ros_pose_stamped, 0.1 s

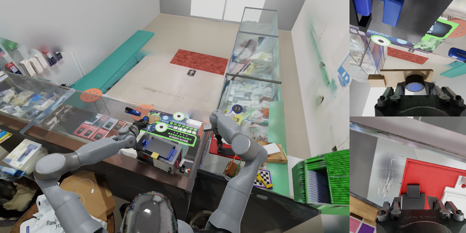R 581 -410 62, -3 -22 -98, 99 -12 0, 49. L 730 89 213, 85 -28 -44, 21 96 -20, 38. Camera -105 -49 1154, 67 -5 -74, -6 -100 1
right_pose: {position: {x: 0.5807, y: -0.4102, z: 0.0619}, orientation: {x: 0.744, y: 0.659, z: -0.082, w: 0.073}}
right_gripper: {position: 0.0491}
left_pose: {position: {x: 0.7301, y: 0.0888, z: 0.2127}, orientation: {x: 0.038, y: 0.849, z: -0.143, w: 0.508}}
left_gripper: {position: 0.0379}

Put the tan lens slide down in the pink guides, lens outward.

right_gripper: {position: 0.0501}
left_pose: {position: {x: 0.6596, y: 0.0292, z: 0.2748}, orientation: {x: 0.000, y: 0.826, z: -0.194, w: 0.530}}
left_gripper: {position: 0.0121}
